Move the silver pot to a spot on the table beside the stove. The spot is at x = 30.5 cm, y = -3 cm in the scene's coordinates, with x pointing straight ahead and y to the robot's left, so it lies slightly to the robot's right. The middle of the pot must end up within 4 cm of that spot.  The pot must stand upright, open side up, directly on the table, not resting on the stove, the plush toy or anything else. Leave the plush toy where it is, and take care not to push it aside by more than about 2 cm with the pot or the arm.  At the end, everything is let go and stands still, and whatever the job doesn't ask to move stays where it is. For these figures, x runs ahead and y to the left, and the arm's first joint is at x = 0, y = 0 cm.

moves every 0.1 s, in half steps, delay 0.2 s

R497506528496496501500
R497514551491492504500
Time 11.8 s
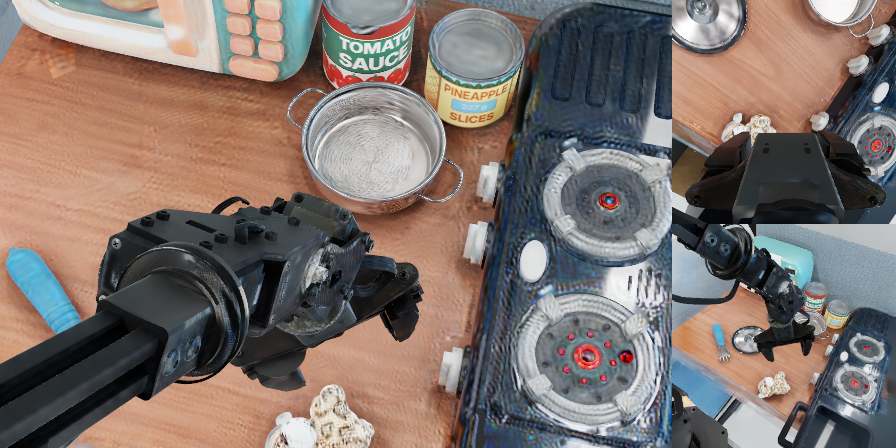C560 R504640308517596520410523464052

R496516545491494504500
R497522543489496501500
R495524555489494503500
R495526565489492503500
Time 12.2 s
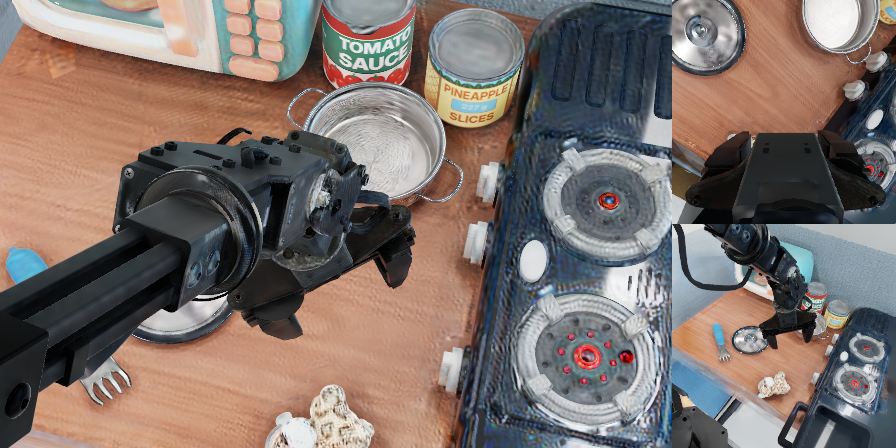C560 R503640317515597518411521460052

R498522539491496502500
R496526538491496502500
R497530549491496504500
R495532555491496504500
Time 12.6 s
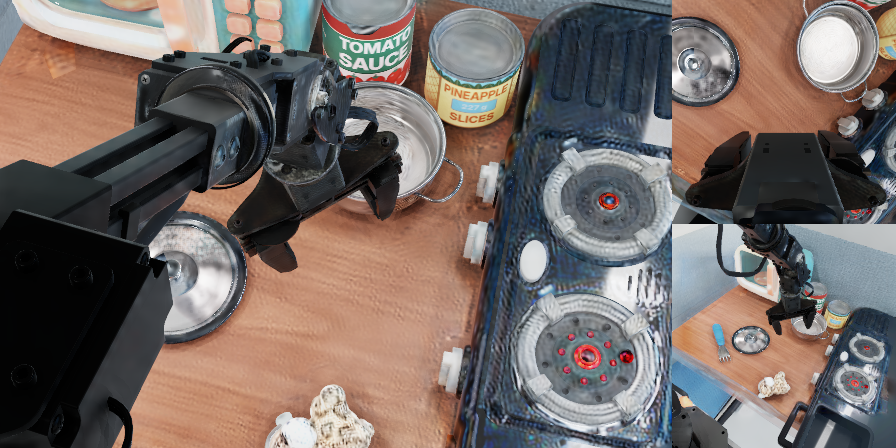C560 R502642328513598515413518454052

R497530541491496502500
R498530529491498502500
R499530520493498502500
R501528519493498502500
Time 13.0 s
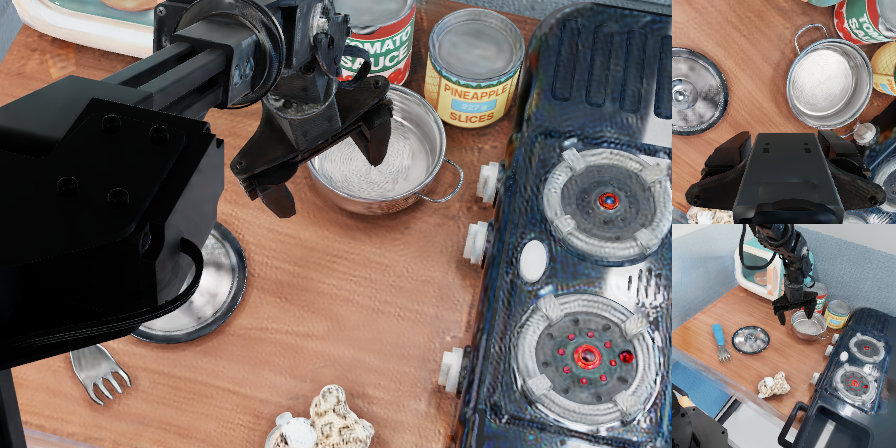C560 R501645338511599511415516450052

R501524513494500500500
R501522511496500501500
R500522506494498500500
R501522504494498500500
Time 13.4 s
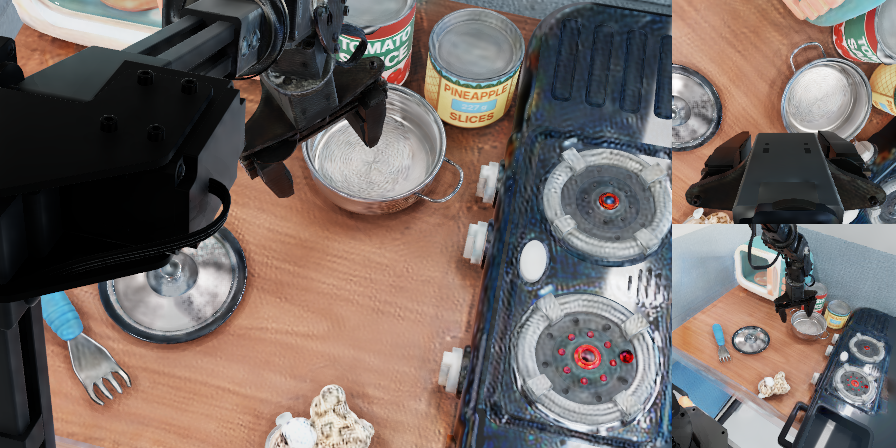C560 R501648344510599509416514448052

R501520504
R502520507
R504520501496500501500
R504516495
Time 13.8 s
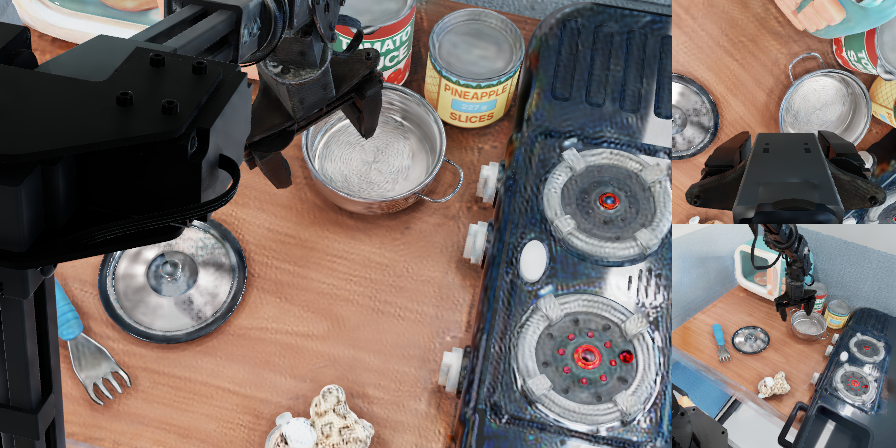C560 R500650346510599508416513447052

R504512493
R504514493
R504514493
R504512493
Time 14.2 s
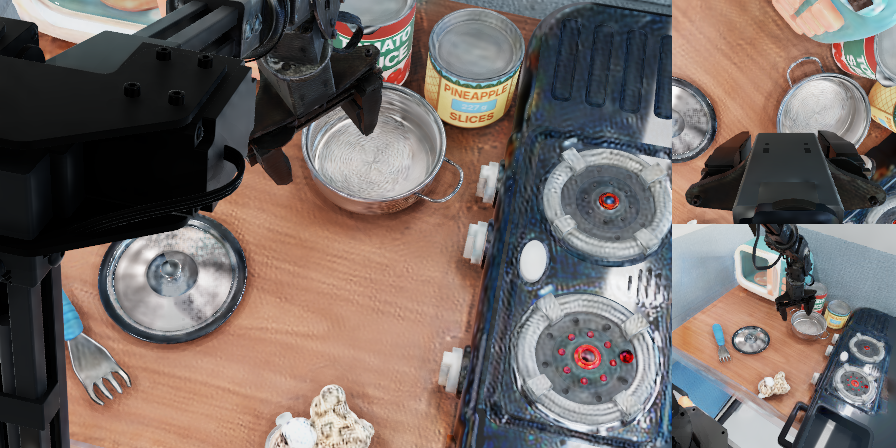C560 R500650347510599508416512447052

R504510495
R503506497
R503504497
hold
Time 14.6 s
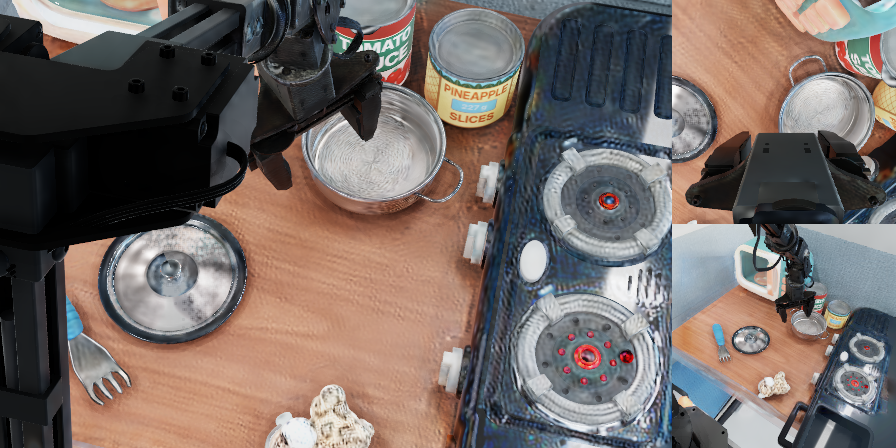C560 R500651346510599507416512446052

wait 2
R501528502498500499495
R503556505500500500495
R503562503500500500483
R501548502500500500486
R501524502500500500460
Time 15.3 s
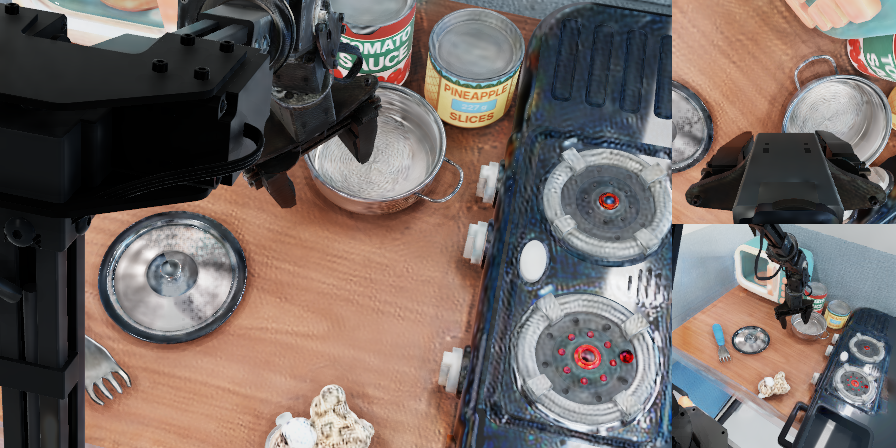C560 R500659346509599505417510446045

R501506502502502501465
R503496505502502499480
R501498504502502499492
R501496504502500499492
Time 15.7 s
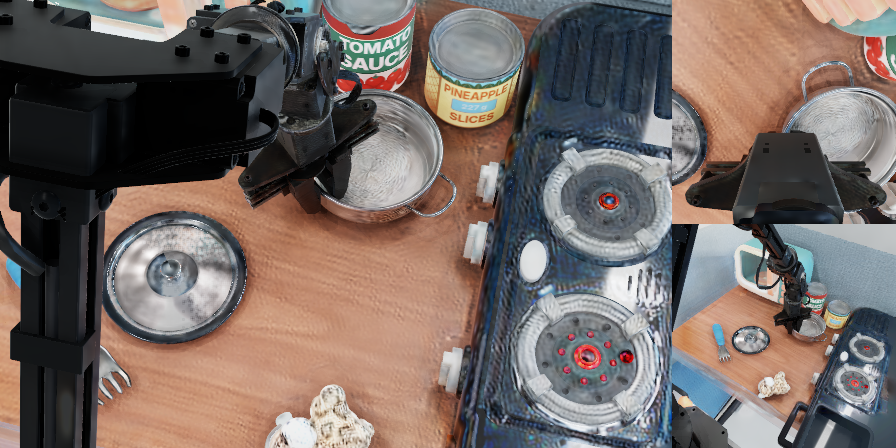C560 R500664346509600504417509445009

R503496505502502501492
R501480504
R501460504
R499438496
R497424487
R499436498507500498492
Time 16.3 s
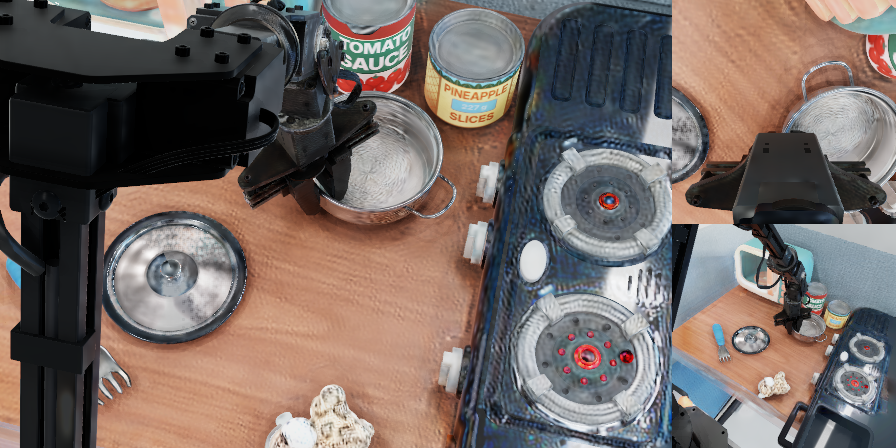C560 R500663345508600502417508445010

R499466504507498498492
R500484500
R500484500
R499484502
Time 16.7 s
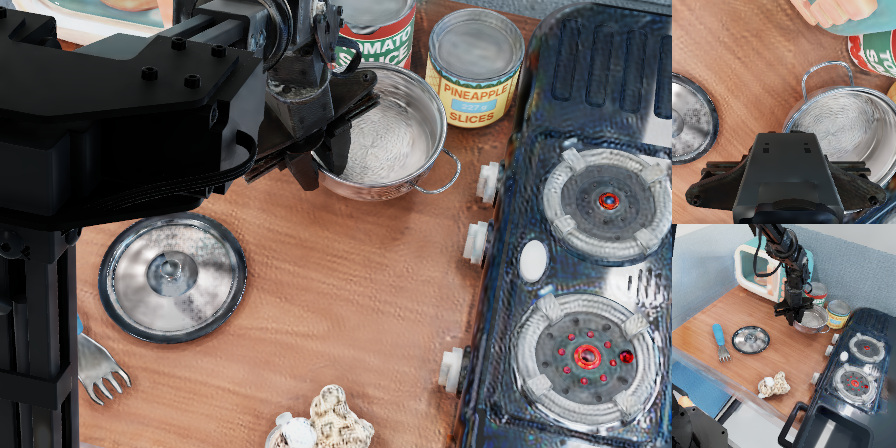C560 R500655345509600504417509446010

R499484502
R501488502
R501490502
R500494500
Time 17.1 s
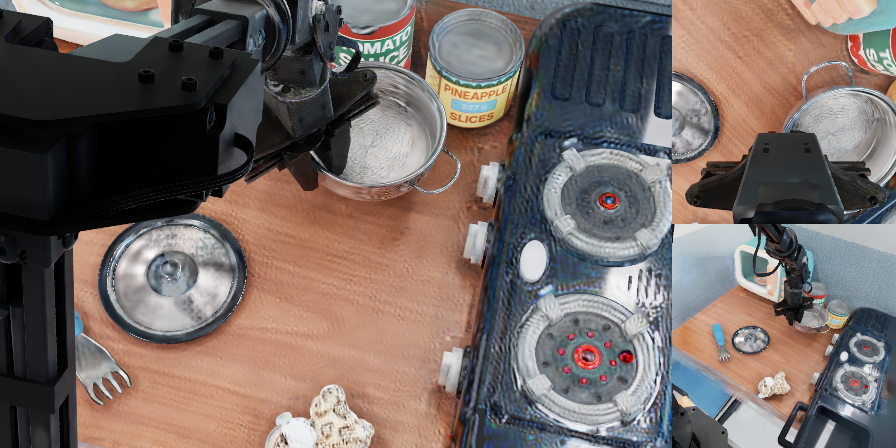C560 R500654345509599504417510446010

hold
hold
hold
hold
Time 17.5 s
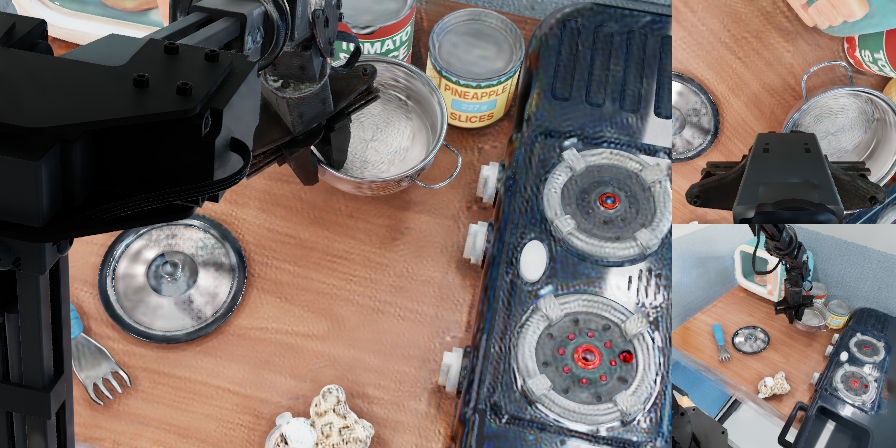C560 R500653345509599505417511445010

R495494472
R492490446
R489492433
R489496433
R493500434
R497516449
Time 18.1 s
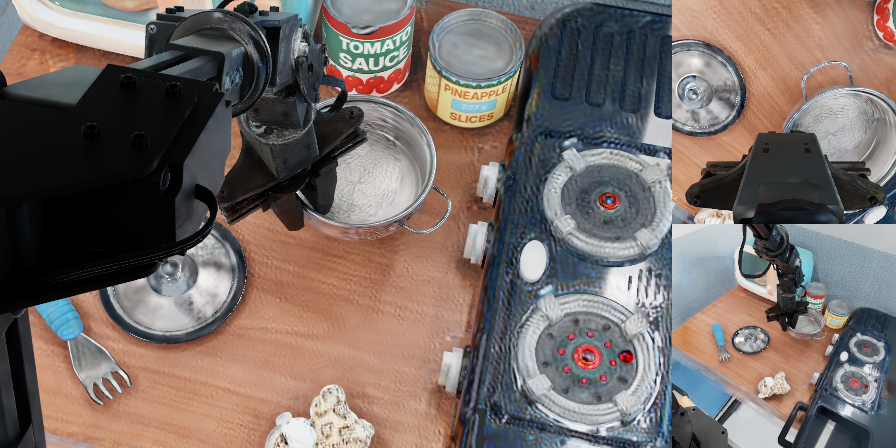C560 R497652334509600504417509445010

R498528462
R499528473
R502530486
R505530495
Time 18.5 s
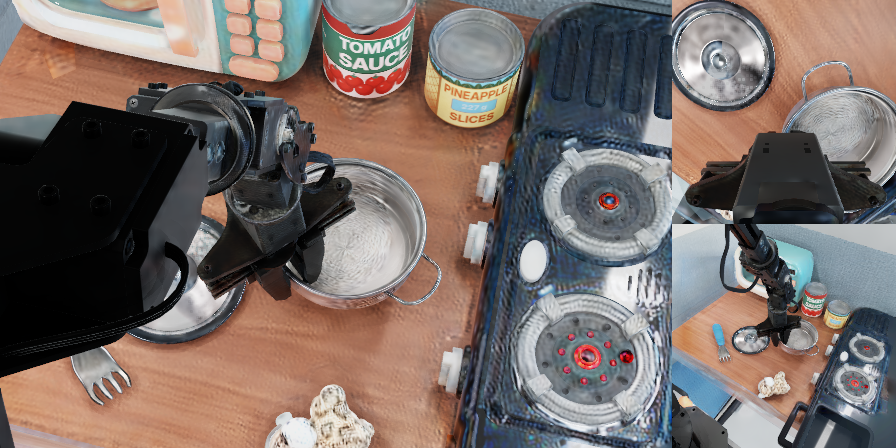C560 R496654325508600505417510445010

R504532495
R502532492
R503534490493504502492
R501532490493504502492
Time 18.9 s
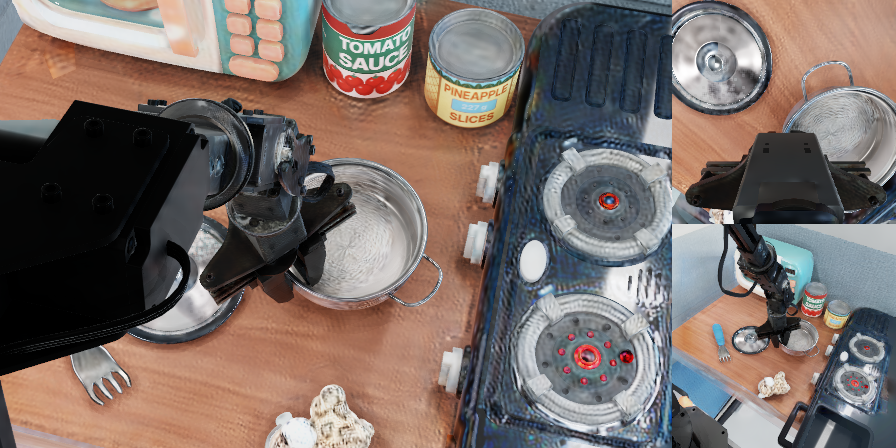C560 R496656326510599510418513445010

R502530492
R504530495
R502530492
R502524492
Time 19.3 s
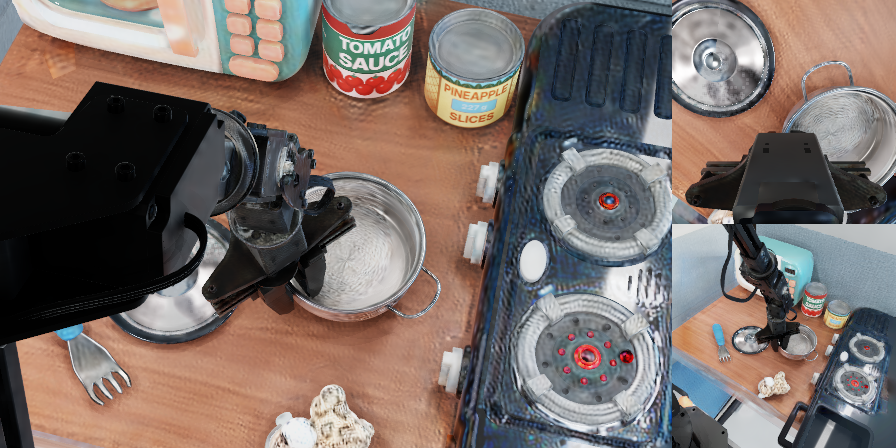C560 R496659325509599508418512445010

R502518494
R502516494
R502516494
R502518492
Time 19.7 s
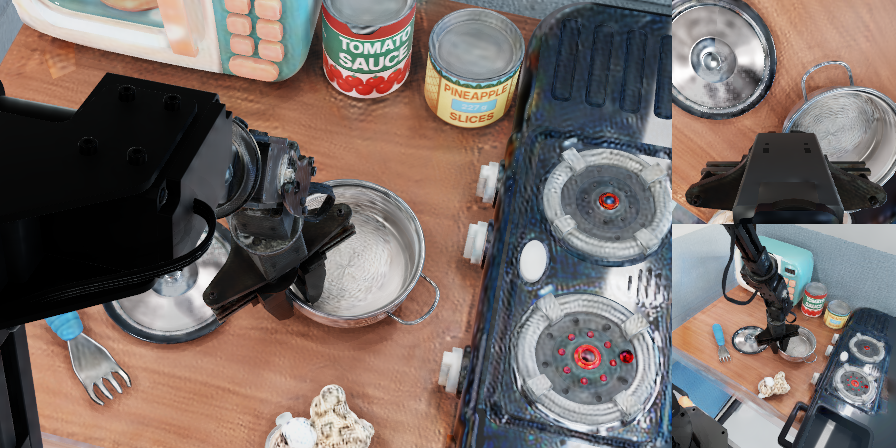C560 R496661325509599508417512445010

R502518492
R502512494
R501506496
hold
hold
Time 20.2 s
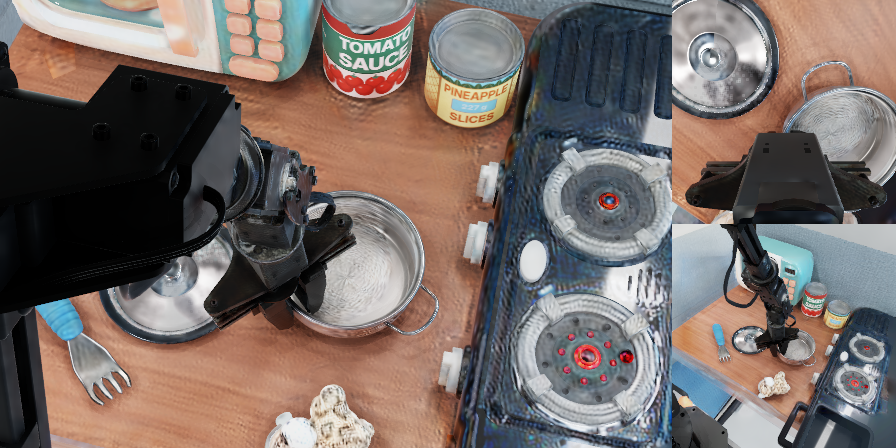C560 R496663324509599506417511445010

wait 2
R502500501500500500514
R500500500500498500512
R500500500500500500509
hold
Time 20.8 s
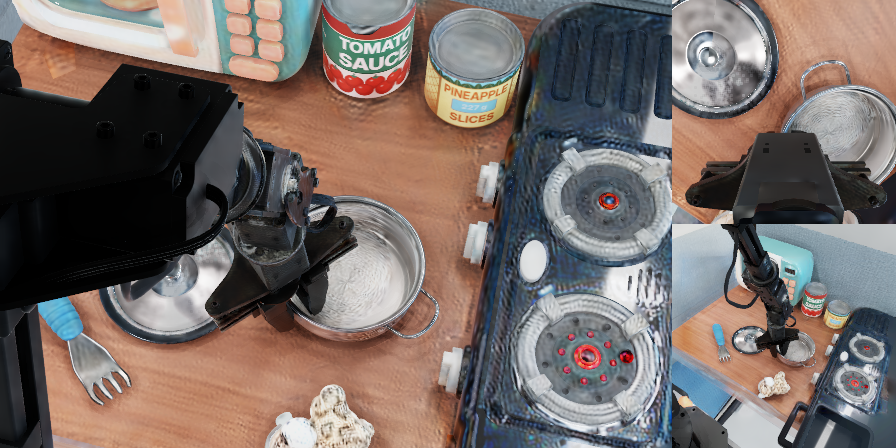C560 R496663324509599506417511446015

hold
hold
R500472500500500500511
R500446500500500500511
R500426500500500500527
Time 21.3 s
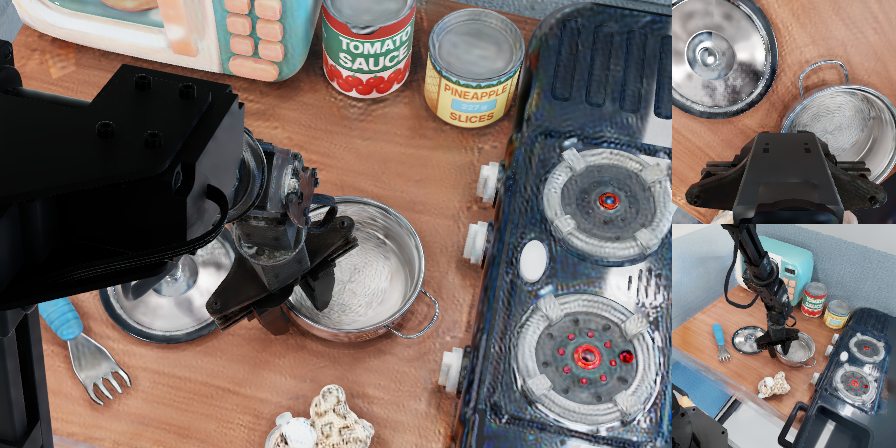C560 R496663324509599505417510446022

R501404511507498498522
R501436511509498498511
R500470508508500500500
R501484504
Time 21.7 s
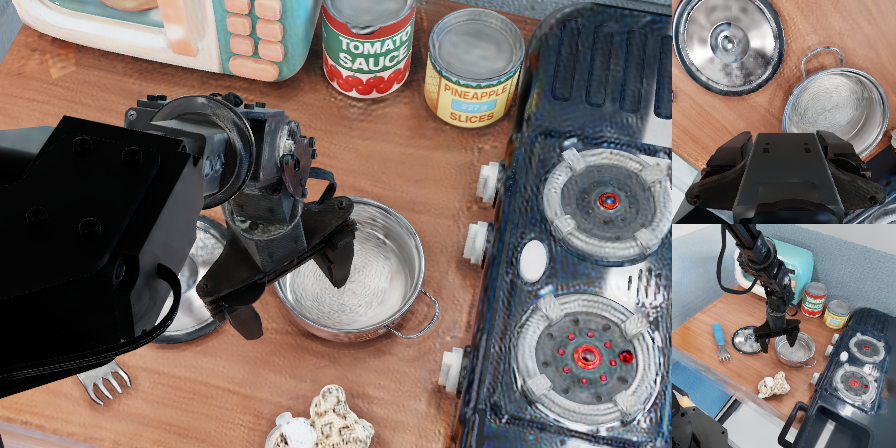C560 R496653322508600501417508445050

R500484506
R500484506
R500484508
R499490504
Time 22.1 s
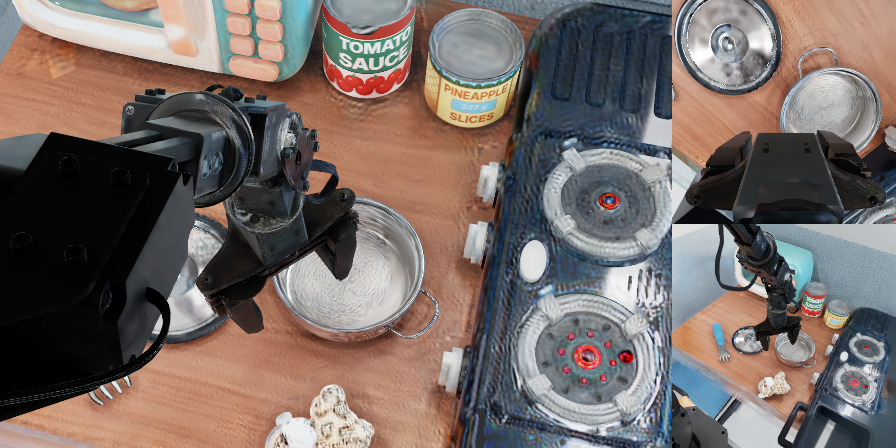C560 R496652322508600502417508445051

R499494502
R499496502
hold
hold
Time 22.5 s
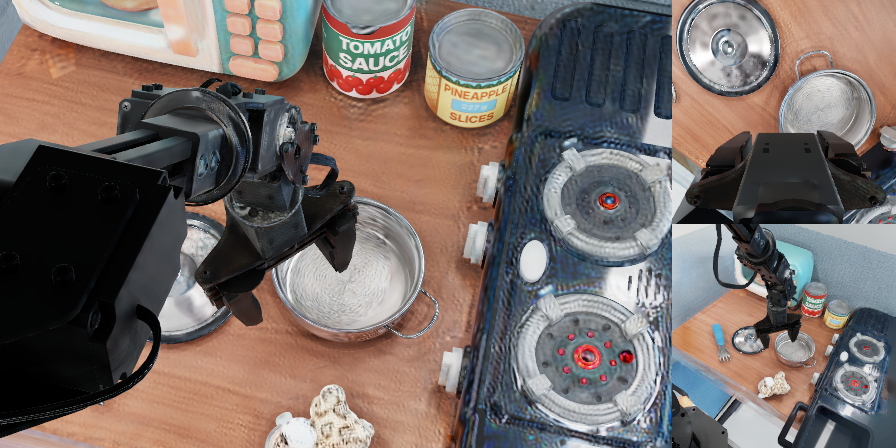C560 R496650322508600503417509445051

hold
hold
hold
hold
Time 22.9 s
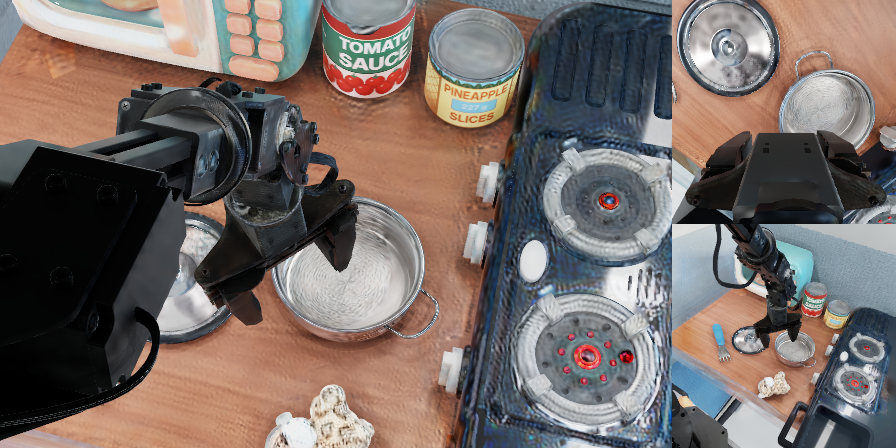C560 R496650322508600504417509445051

hold
hold
hold
hold
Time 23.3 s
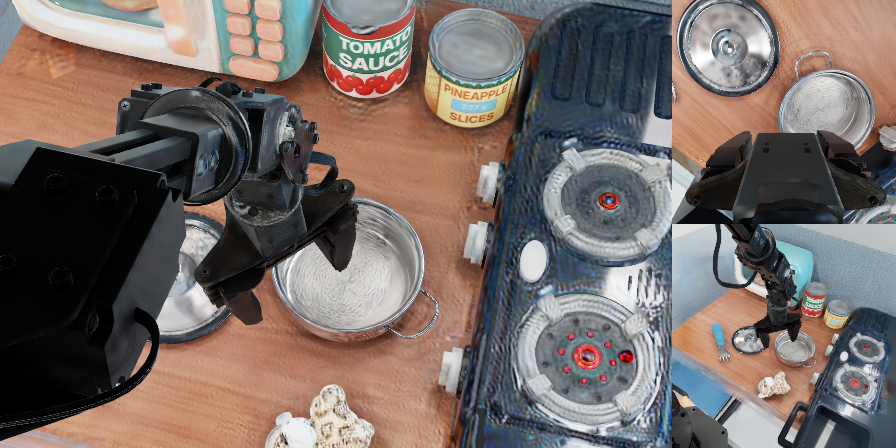C560 R496650322508600504417509445051

hold
hold
hold
hold
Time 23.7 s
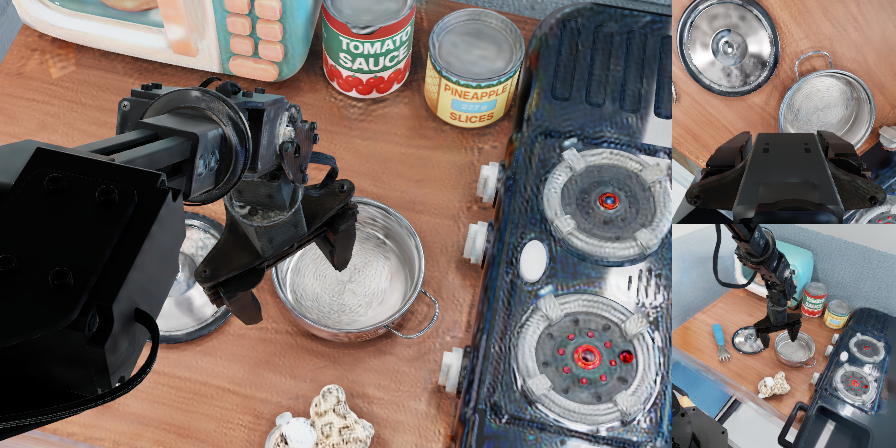C560 R496650322508600504417509445051

done
